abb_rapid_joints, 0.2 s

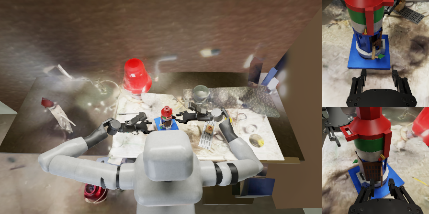R joints 19 50 -27 -100 31 19 56, 408 -92 114, 20 88 -42, 98 -22 0, 29. L joints -79 76 104 -122 -61 13 -23, 345 82 110, 25 -78 -57, -95 -30 0, 55. Camera -124 25 1135, 52 -1 -86, -3 -100 -1
T_ROB_R: MoveAbsJ [19.1,49.6,-26.6,-100.3,31.4,19.1,56.3], vmax, fine, tool0;
T_ROB_R: g_MoveTo 29.0;
T_ROB_L: MoveAbsJ [-78.8,75.8,103.7,-122.3,-61.0,12.7,-23.0], vmax, fine, tool0;
T_ROB_L: g_MoveTo 54.7;

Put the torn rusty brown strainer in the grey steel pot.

T_ROB_R: MoveAbsJ [19.4,48.9,-27.2,-100.2,30.9,19.2,55.9], vmax, fine, tool0;
T_ROB_R: g_MoveTo 28.2;
T_ROB_L: g_MoveTo 54.5;
